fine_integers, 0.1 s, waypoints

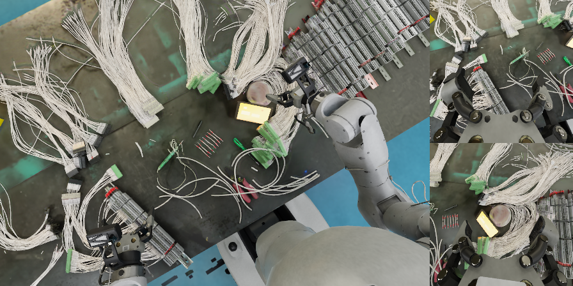R 453 -249 210, 79 11 -61, 12 -99 -3, 121. L 359 344 254, 79 -22 -56, -28 -96 -2, 121. Camera 345 65 921, 8 -5 -100, -53 -85 0
45332,-24898,20985,-27437,-1504,-13518,12060,35857,34414,25400,26501,-3983,14018,12060

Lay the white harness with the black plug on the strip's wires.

46294,-25633,20360,-27437,-1504,-13518,8062,35857,34414,25400,26501,-3983,14018,12060
